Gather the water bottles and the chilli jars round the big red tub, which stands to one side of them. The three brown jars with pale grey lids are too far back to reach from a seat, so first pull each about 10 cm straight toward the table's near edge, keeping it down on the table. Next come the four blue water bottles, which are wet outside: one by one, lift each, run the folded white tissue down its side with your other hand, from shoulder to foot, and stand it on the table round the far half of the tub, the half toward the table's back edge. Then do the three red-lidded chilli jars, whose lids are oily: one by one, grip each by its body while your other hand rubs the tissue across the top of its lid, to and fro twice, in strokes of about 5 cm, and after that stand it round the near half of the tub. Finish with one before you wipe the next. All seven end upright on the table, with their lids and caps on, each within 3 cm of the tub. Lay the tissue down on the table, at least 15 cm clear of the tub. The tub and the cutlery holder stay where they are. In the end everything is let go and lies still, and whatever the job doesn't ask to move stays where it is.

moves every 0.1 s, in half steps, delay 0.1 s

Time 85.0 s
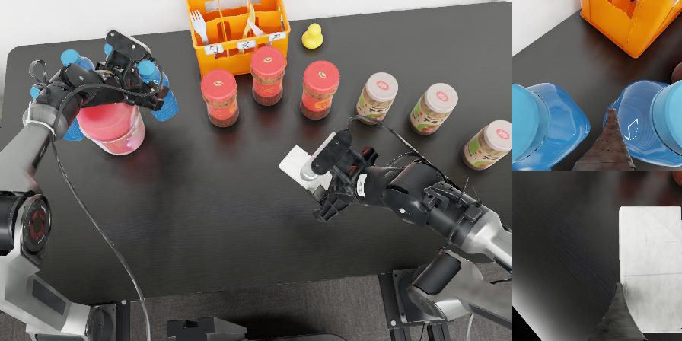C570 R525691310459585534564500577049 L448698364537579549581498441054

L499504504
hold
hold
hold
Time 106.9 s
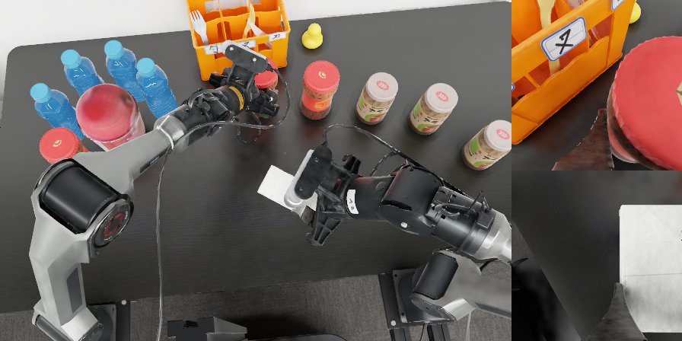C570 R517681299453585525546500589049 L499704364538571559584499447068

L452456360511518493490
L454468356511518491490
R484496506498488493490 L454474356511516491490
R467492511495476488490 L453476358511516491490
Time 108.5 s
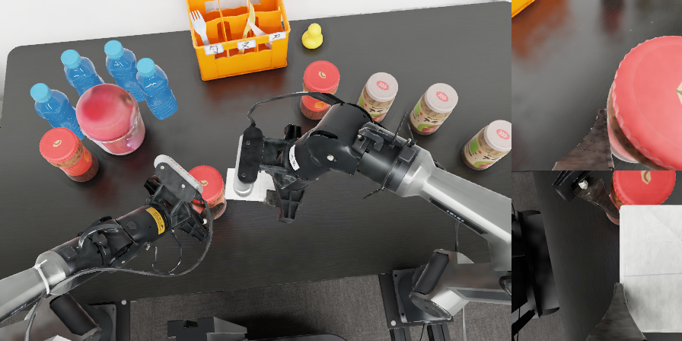C570 R504677303467594504510499600049 L475701308551569551572498430068

R499500498 L508486507504500495490
L505490506
L503494503
hold
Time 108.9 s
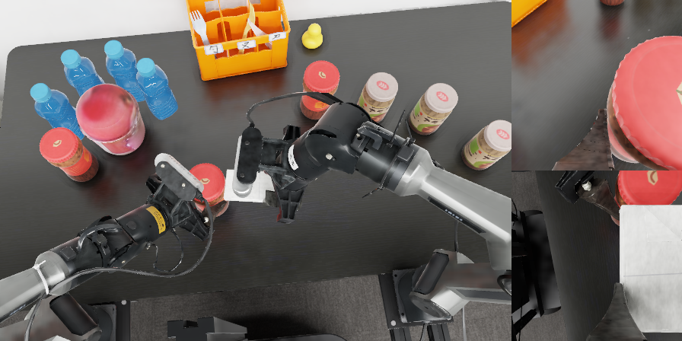C570 R503677303467594503509500600049 L476699309553567552571498430068

hold
hold
hold
R480514502
R463526505501500498490
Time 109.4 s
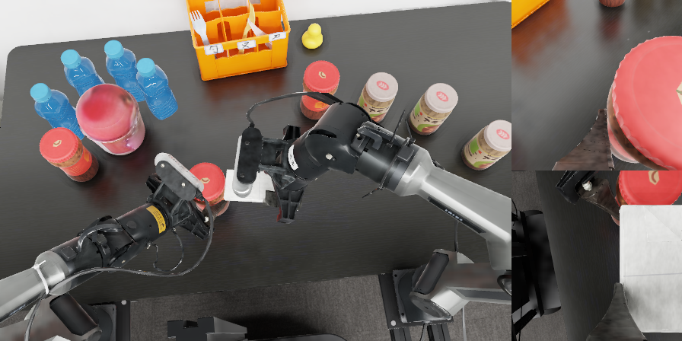C570 R503677303467594503509500600049 L476699309553567552572498430068

R465534506
R472536508
R468522530504504501490
R456514547
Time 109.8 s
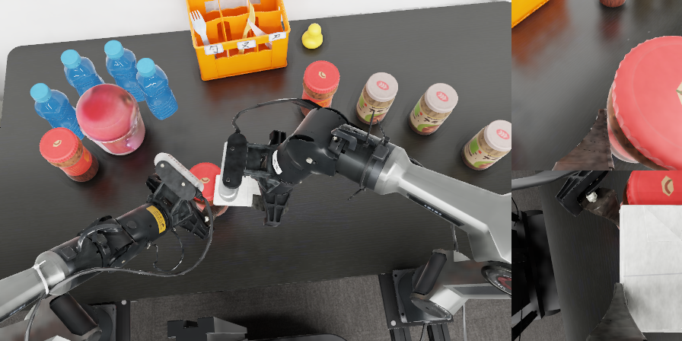C570 R499681302468595501508501600049 L477699309553567552572498430068

R447510559
R444508567
R464508550
R484508531
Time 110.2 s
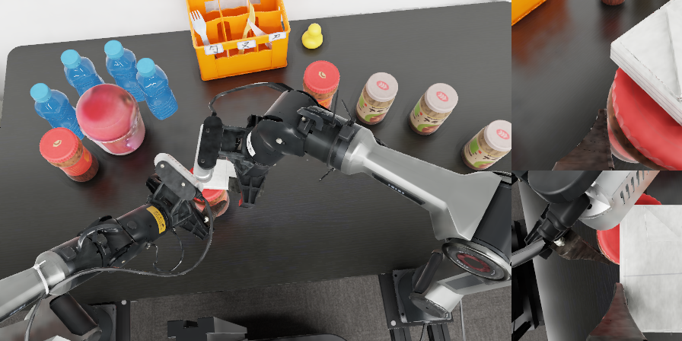C570 R489682310467594503509500600049 L476699309552568552572498431068

R521508494
R548508466
R566510447
R573510438
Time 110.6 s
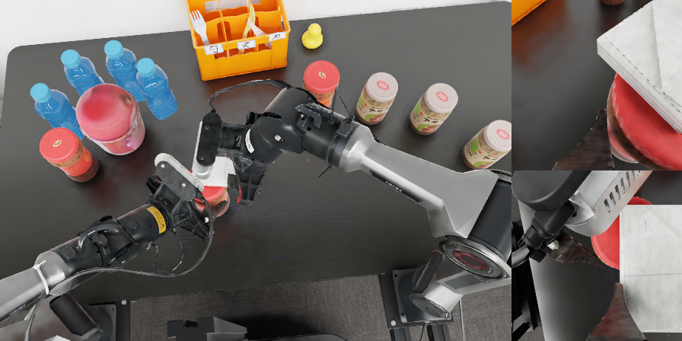C570 R490682310467594503509500600049 L476699309553567552572498430068

R553510455
R535510475
R498508512
R471508539
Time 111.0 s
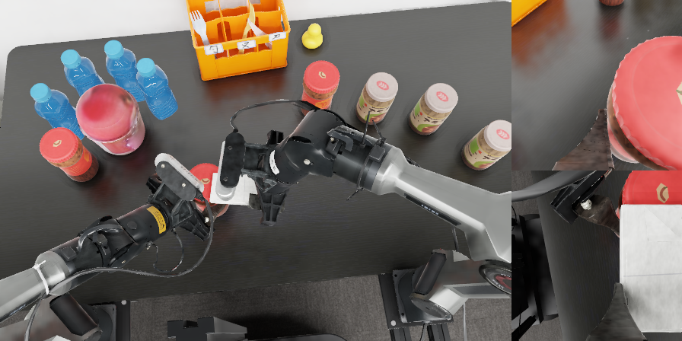C570 R497682303466594503509501600049 L477699309553567552571498430068

R451506558
R444506567
R464508550
R484508531
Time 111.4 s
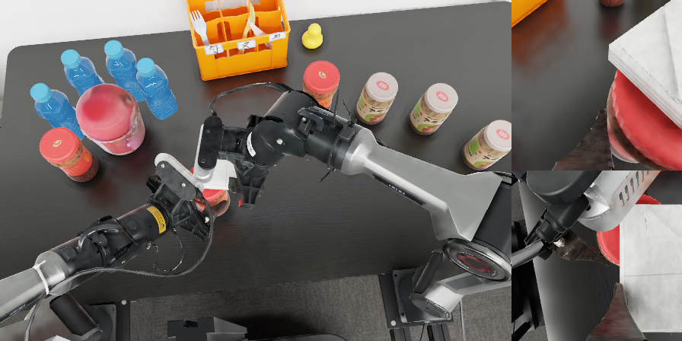C570 R489682310467594503509500600049 L477699309553567552572498430068

R521508494
R548510466
R566510447
R573510438
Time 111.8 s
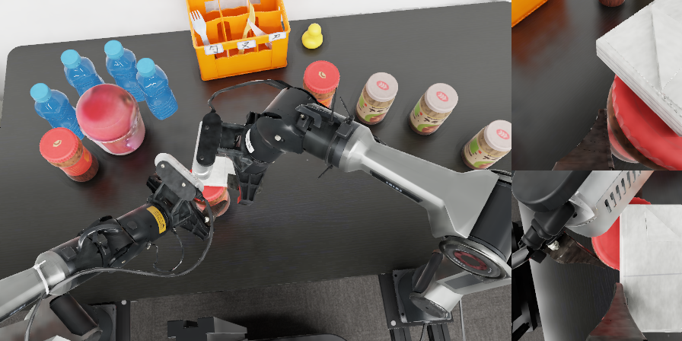C570 R490682310466594503509500600049 L477699309553567552572498430068

R555510456
R535510475
R516490494
R508470502
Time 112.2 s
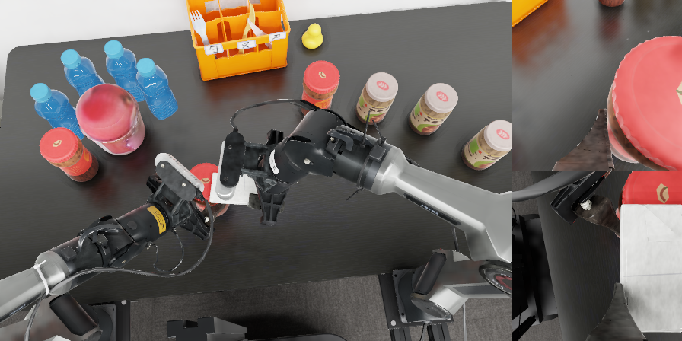C570 R497682303466594503509500600049 L477699309553567552571498430068

R505472504
R502480507
R503494505 L498504499
R505498506 L498504499
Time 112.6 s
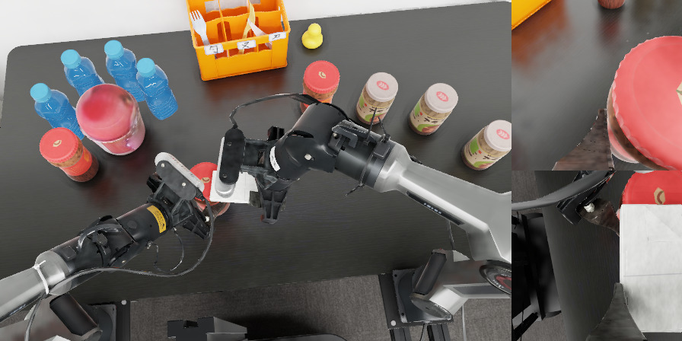C570 R497679303467595502509501600049 L477698309553567552571498430068

R505498506 L499504498
R503498505 L499504498
R503498505 L498504499
L498504499
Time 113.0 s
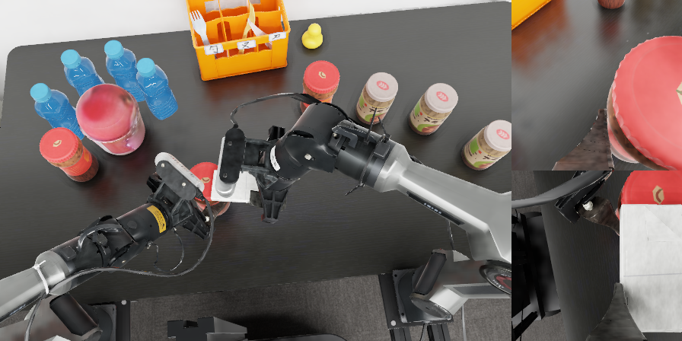C570 R498679303468595503509500600049 L477698309553567552571498430068

L499504498
hold
hold
hold
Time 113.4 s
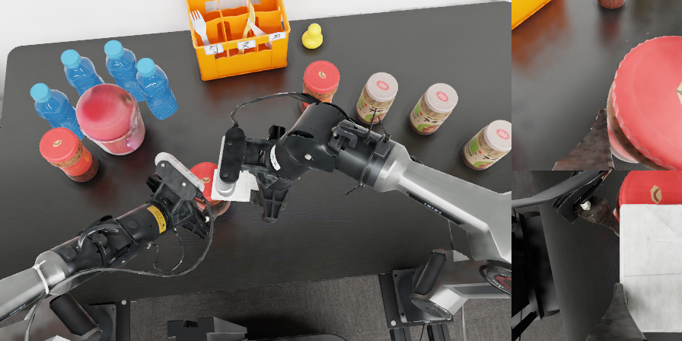C570 R498679304468595503510500600049 L477698309553567552571498430068

hold
R526506495502512509490 L474500524499488502490
R555512491502524515490 L450498548499476502490
R580538484508548528490 L409498581499456502490
R588558485511566539490 L381500604499442502490
R575564487510556535490 L382510600498444499490
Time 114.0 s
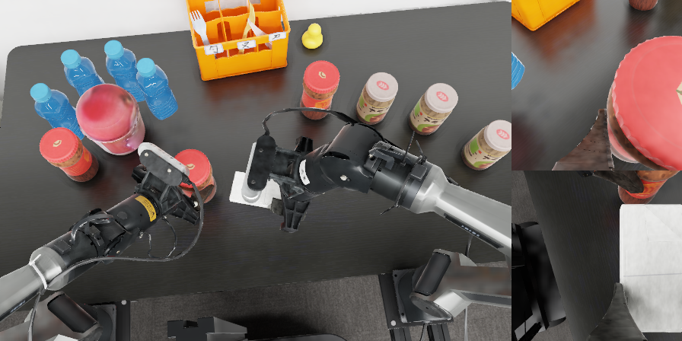C570 R506681301464593508520500598049 L470698315546567558579498439068

R557556492509540526490 L394520587498452499490
R526530497508518515490 L427528563500466500490
R508510502505508510490 L450532548502476499490
R499500504505502506490 L472530531502486499490
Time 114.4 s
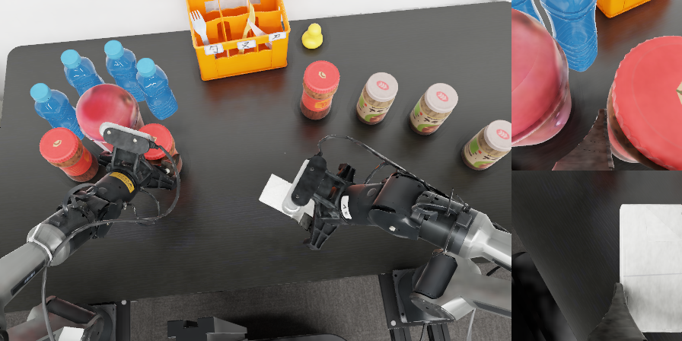C570 R517691299455586523546500589049 L451702330526568568594498466068

L482528520502490499490
L489522509
L493514502
L496508501
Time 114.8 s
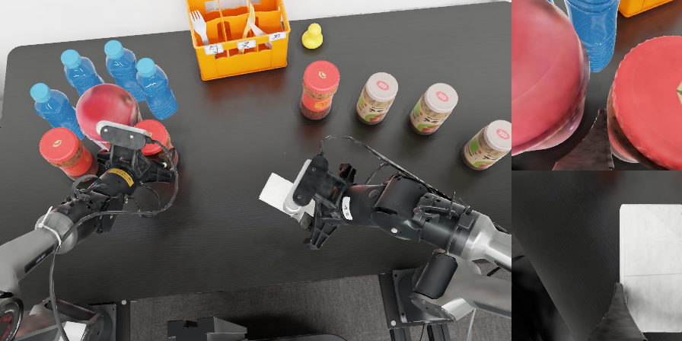C570 R517691299454585525547500589049 L449706333524567570595498470068

L496504501
L496504499
L496504499
L496504499
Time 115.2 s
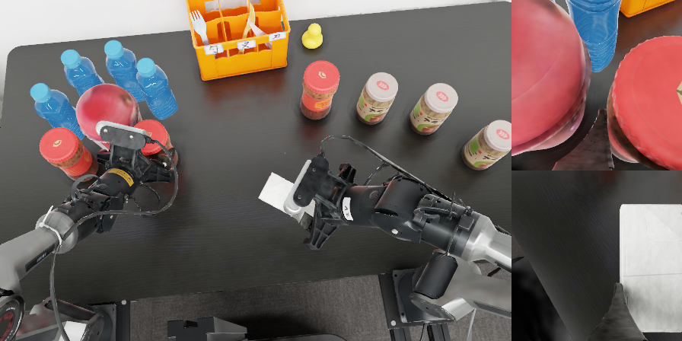C570 R517691299454585525546499589049 L449706334523567571596498471068

L498504499
hold
hold
hold
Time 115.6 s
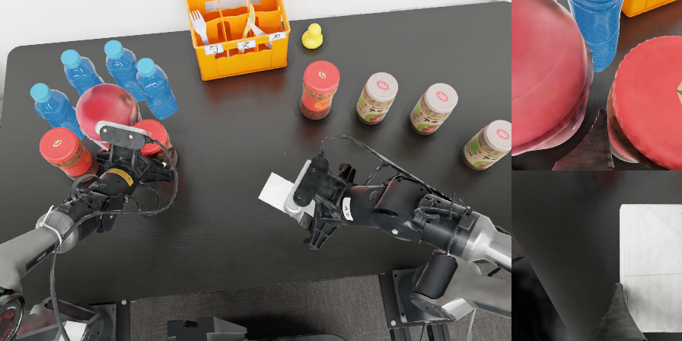C570 R517691299454585525546499589049 L448706334523567571596498471068

hold
L499502498499502502514
L499502496499502502511
L495482482499502502507
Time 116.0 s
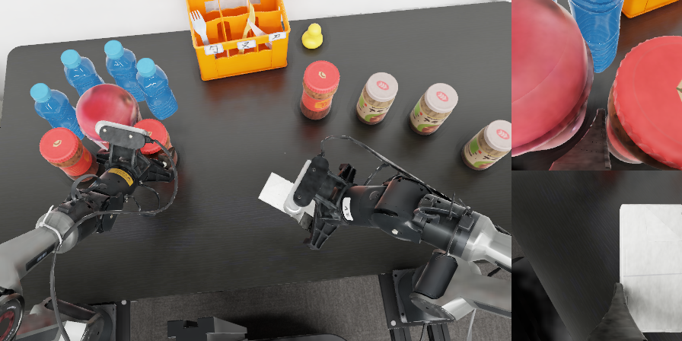C570 R517691299454585525546499589049 L448706334523566571596498471070

L491466466
L497438447493506502500
L506424433489510503500
L548420452489520503500
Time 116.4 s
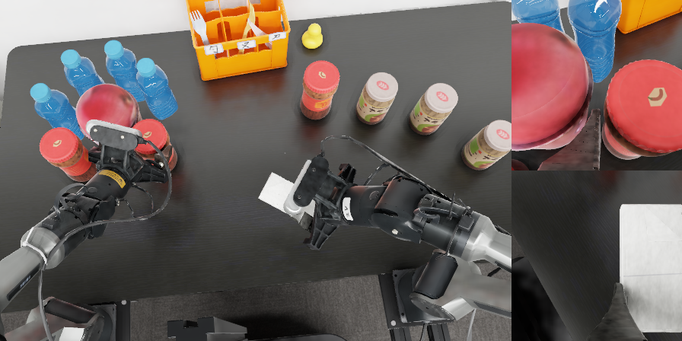C570 R517691299454585525546499589049 L448696331525563574595498469078

L589424475491530503500
L626452513495536503505
L643476539497536503505
L654506559498532501510
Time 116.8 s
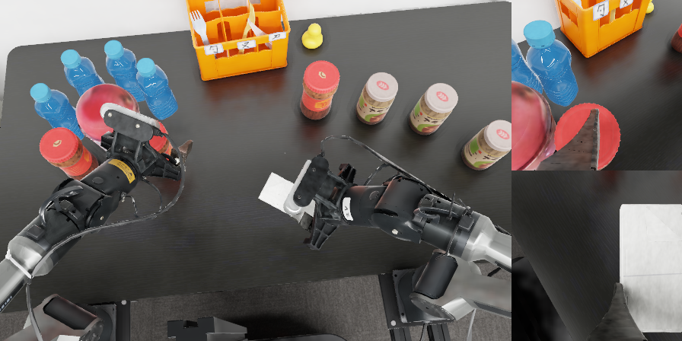C570 R517691299454585525546499589049 L460682329535562570590498456080

L658518566498530501507
L661522568500526500510
L664524564502524501507
L660532551500522500500
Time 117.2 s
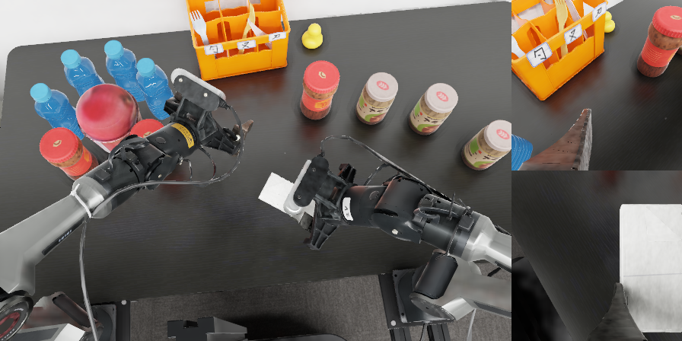C570 R517691299454585525546499589049 L489683342548561563580498440094

L653538540500520500500
L618538523498516501500
L588536512496512501500
L548526502497508503500
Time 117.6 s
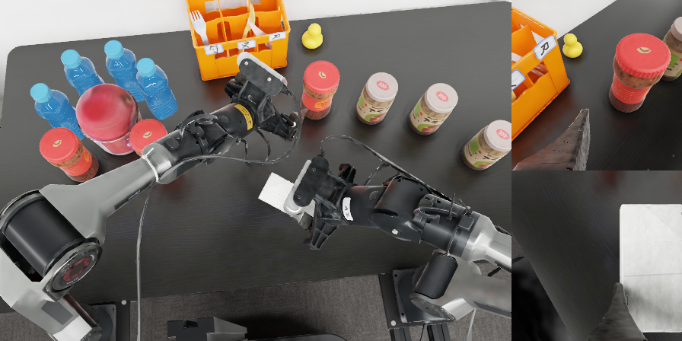C570 R517691299454585525546499589049 L512688350555560558573498432095

L523516494497504503500
L509512492
L505510491
L505510491
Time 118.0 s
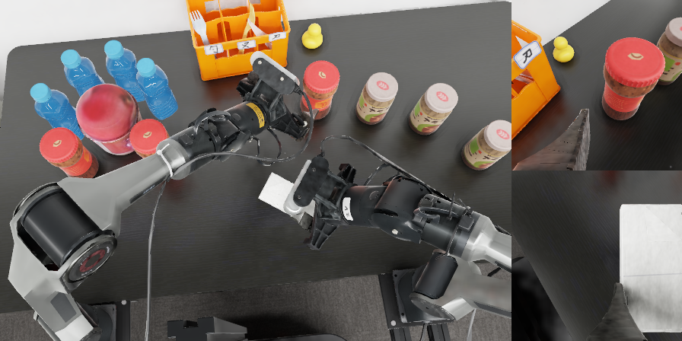C570 R517691299454585525546499589049 L516689351556560557572498431095

L505510491
L504510493
L499510496
L497508497
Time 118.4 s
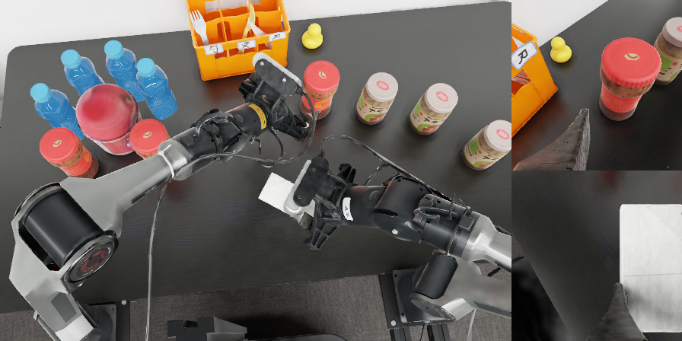C570 R517691299454585525546499589049 L517689350557560557572498430095

L497506497
L499504498
hold
hold
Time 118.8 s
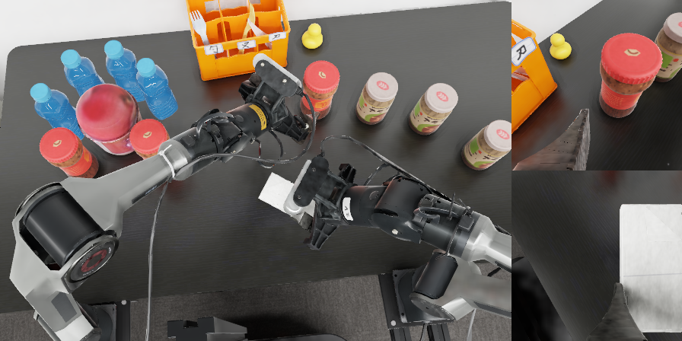C570 R517691299454585525546499589049 L517690350556561556572498430095

hold
L517520520
L535538538
L555560559
L568570573
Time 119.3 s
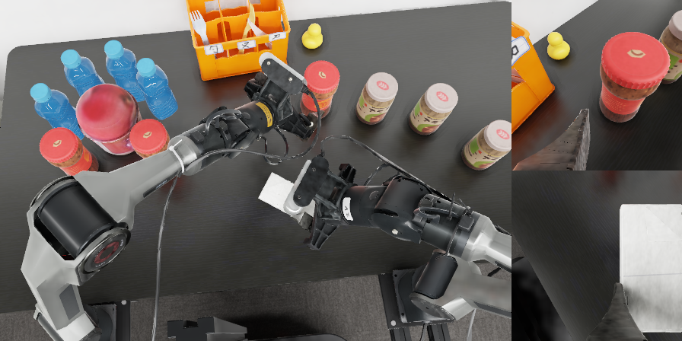C570 R517691299454585525546499589049 L520695353555562556572498430095

L561558567
L548544554
L524520530502500499485
L510502516501500498485
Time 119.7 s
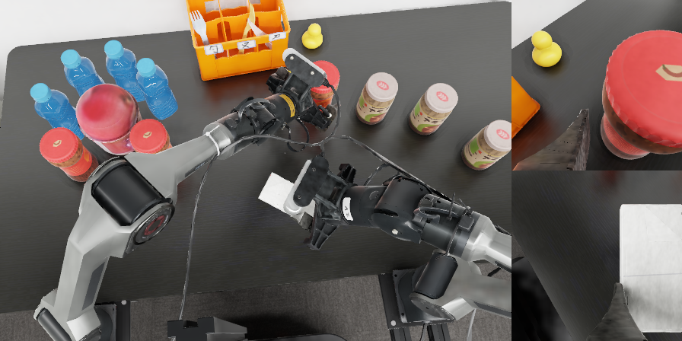C570 R517691299454585525546499589049 L530706363555562555572498430092

L500494506501498498491
L498492506
L498494506
L499494504
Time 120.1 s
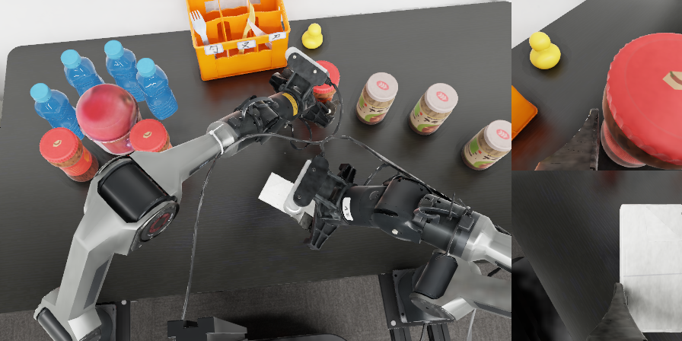C570 R517691299454585525546499589049 L530706364555562555572498430081

L499494504
L499496504501500498472
L499496504501500498472
L499496502502500501484
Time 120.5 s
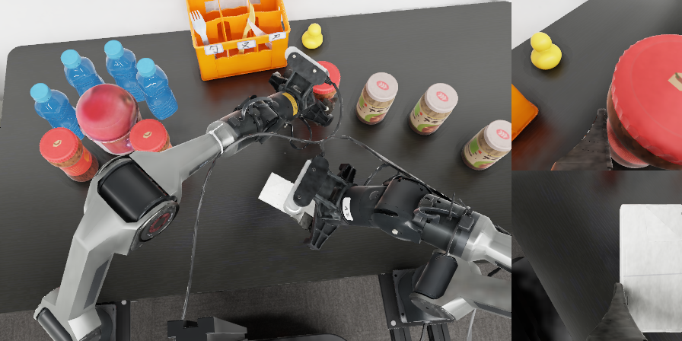C570 R517691299454585525546499589049 L530706364555562556572498431069

L499496502500500500484
L499496502501500498484
hold
hold
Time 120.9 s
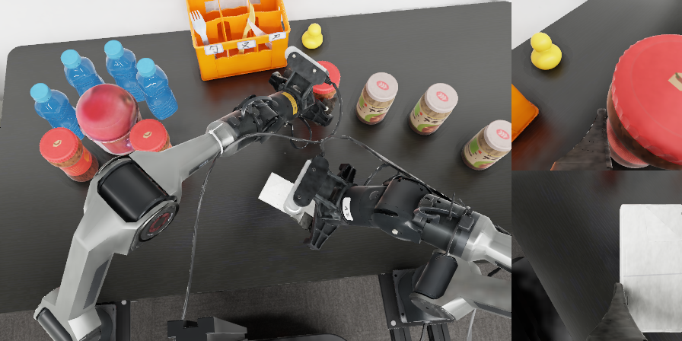C570 R517691299454585525546499589049 L530706364555562555572498430070

hold
hold
hold
L495478496
